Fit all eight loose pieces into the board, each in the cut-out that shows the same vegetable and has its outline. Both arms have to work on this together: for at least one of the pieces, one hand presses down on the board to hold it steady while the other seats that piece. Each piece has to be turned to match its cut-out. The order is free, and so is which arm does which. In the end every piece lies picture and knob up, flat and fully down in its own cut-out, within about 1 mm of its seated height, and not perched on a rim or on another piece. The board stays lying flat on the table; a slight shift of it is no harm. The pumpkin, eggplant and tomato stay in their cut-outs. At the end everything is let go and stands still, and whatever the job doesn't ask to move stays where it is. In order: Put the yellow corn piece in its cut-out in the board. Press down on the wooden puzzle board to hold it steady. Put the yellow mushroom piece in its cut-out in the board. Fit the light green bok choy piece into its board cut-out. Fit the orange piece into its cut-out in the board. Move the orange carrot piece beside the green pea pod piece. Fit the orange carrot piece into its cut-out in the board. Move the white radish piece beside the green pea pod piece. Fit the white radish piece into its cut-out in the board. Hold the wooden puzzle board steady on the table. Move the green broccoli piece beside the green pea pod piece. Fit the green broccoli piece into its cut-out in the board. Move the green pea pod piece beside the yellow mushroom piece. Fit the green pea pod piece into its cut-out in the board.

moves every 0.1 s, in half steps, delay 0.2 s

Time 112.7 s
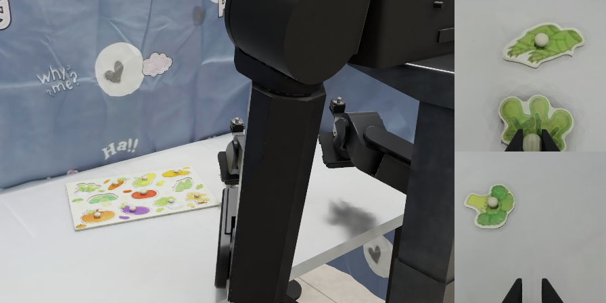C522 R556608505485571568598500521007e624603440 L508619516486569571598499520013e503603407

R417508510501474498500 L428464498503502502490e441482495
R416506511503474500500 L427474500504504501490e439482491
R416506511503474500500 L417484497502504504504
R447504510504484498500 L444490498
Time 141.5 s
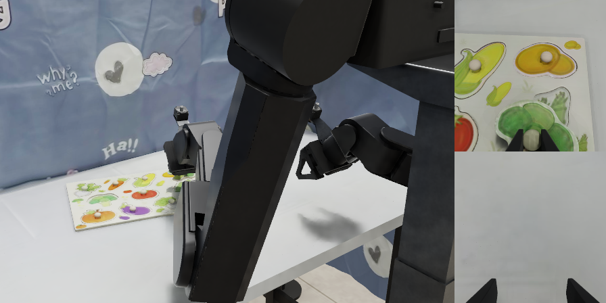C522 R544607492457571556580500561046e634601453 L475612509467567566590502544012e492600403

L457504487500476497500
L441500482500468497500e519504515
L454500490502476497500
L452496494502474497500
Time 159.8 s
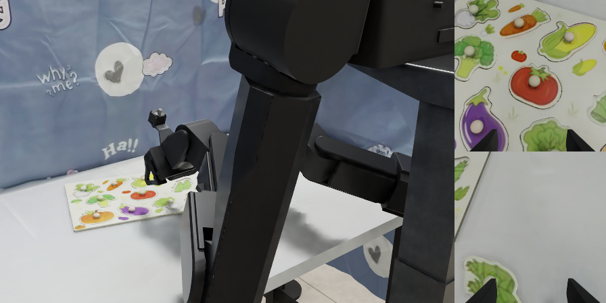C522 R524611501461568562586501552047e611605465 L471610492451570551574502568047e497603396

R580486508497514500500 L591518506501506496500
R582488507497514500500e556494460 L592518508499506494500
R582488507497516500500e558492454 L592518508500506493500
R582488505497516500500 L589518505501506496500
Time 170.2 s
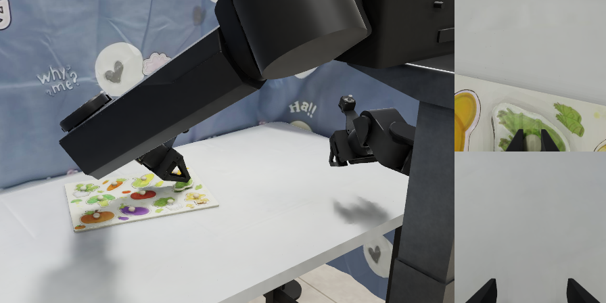C522 R565607508478571567595500531047e641598452 L480621516559571539554501416012e452556431

L495506496
L497506498
L497504498
L497506498
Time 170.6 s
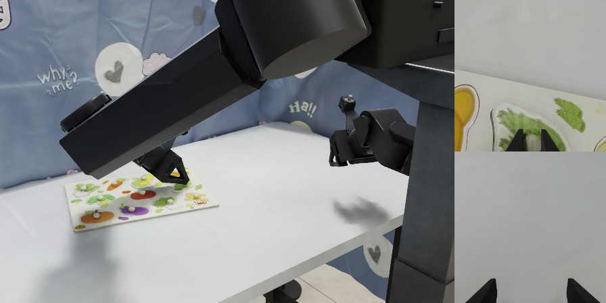C522 R565607508478571567595500531047e641598452 L479622515559571539554501416012e452556431

L497504498
L497504498
L497504498
L497504498
L497504498
L497504498
L498504499
L498504499
hold
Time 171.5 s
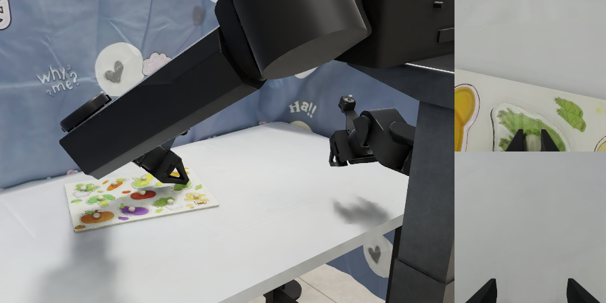C522 R565607508478571567595500531047e641598452 L479622515559571539555501416012e452556431

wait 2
L503502500
L502504501
L500504500
hold
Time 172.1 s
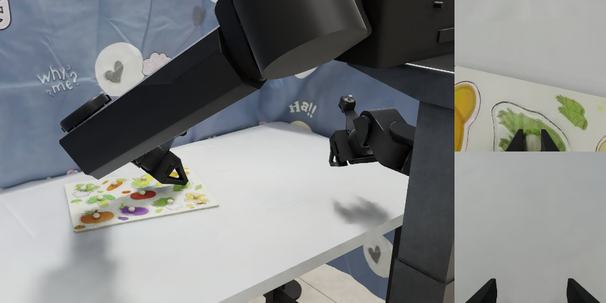C522 R565607508478571567595500531047e641598452 L479622515559571539555501416012e452556431

hold
hold
hold
hold
hold
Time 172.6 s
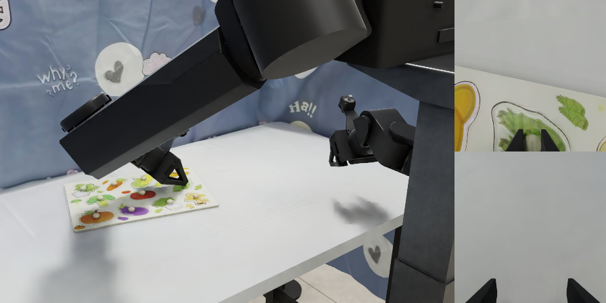C522 R565607508478571567595500531047e641598452 L479622515559571539555501416012e452556431

hold
L502496504501502498514
L502490507503502500507
L500482510504500501506
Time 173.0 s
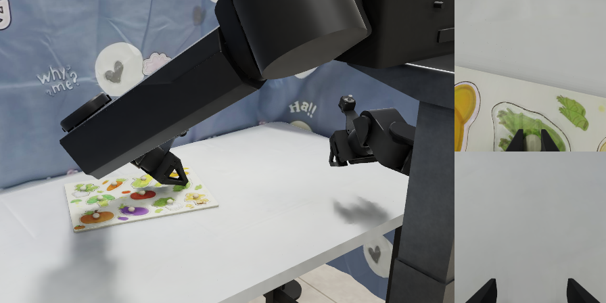C522 R565607508478571567595500531047e641598452 L479622515559570539555501416014e452556431

L499470512507500500500
L495456514512500501506
L493440515514500501506
L471440495512502501526
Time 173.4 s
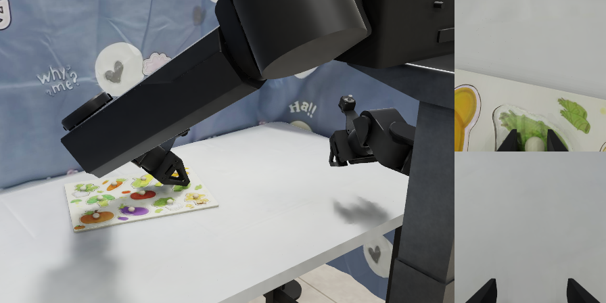C522 R565607508478571567595500531047e641598452 L481620517559570540554503416023e451555431

L439448471506500502523
L437464470503498502514
L441468468
L447466464503502500500
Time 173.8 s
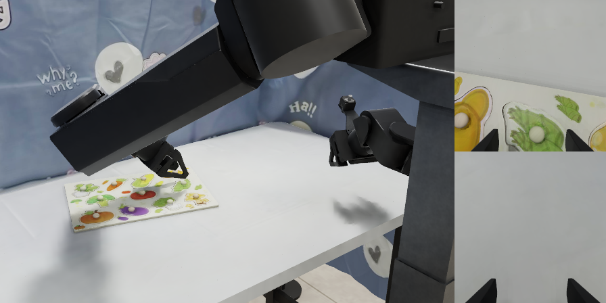C522 R565607508478571567595500531047e641598452 L473615513558571541554504416047e448553427

L441464462
L428466460502498501500
L431468455
L438472460502500501500
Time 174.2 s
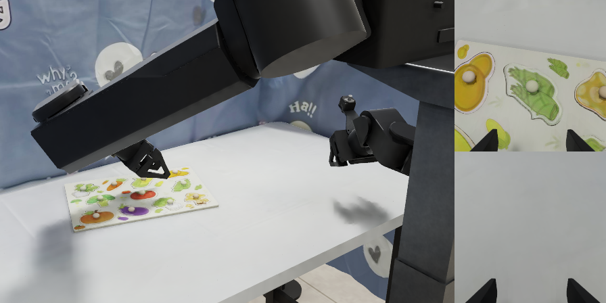C522 R565607508478571567595500531047e641598452 L464611505560569539551503414047e444549421

L433474456
L431472455499500502500e475450476
L431474455e476446479
L425476453
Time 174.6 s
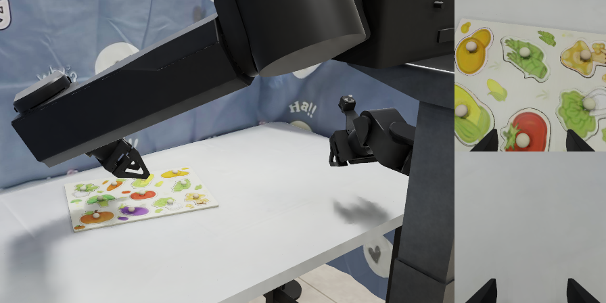C522 R565607508478571567595500531047e641598452 L456608498562569538550503413047e441544417

L428478450499498502500
L435480453
L431476455499498502500
L431474452e487450490
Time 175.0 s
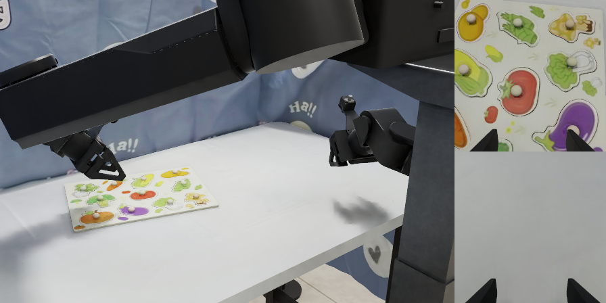C522 R565607508478571567595500531047e641598452 L445606489562570536549502413047e438536415

L434476455498498503500
L435480453
L446484462
L451488465499496502500
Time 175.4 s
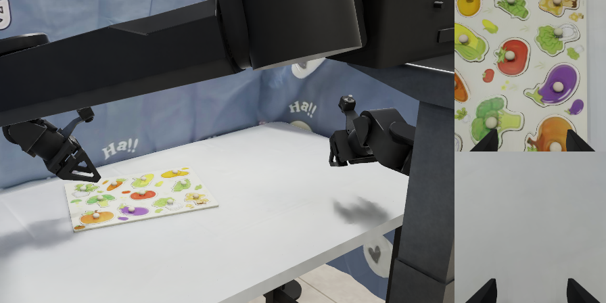C522 R565607508478571567595500531047e641598452 L435603482563571533547500412047e436529415

L457488470
L463488476
L469488481
L471488483
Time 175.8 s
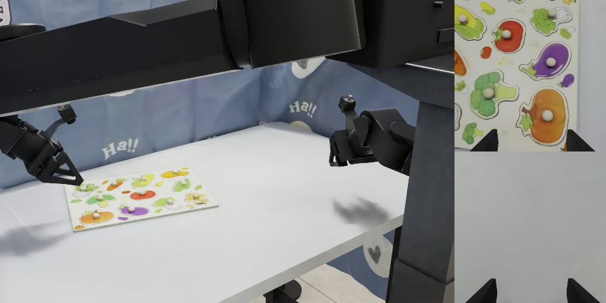C522 R565607508478571567595500531047e641598452 L429603477563571532547499412047e436526415

L472488484
L475488483
L475490483
L475488483e498486499
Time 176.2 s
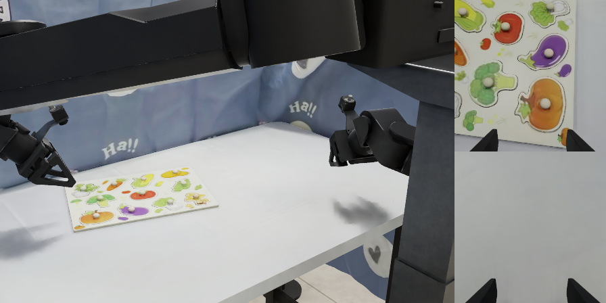C522 R565607508478571567595500531047e641598452 L427603475562571532547499412047e436525415

L480488487e498486499
L483488489
L488490493
L488490493
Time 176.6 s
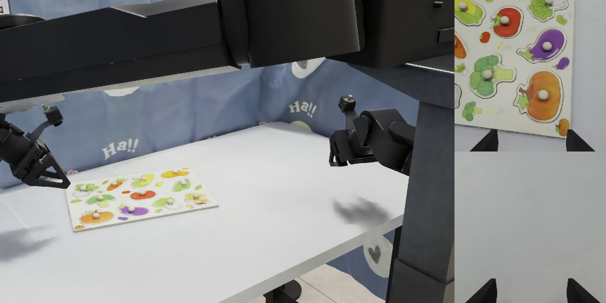C522 R565607508478571567595500531047e641598452 L425602474562571532547499412047e436524416

L488490493
L489490494
L491492496
L496494499
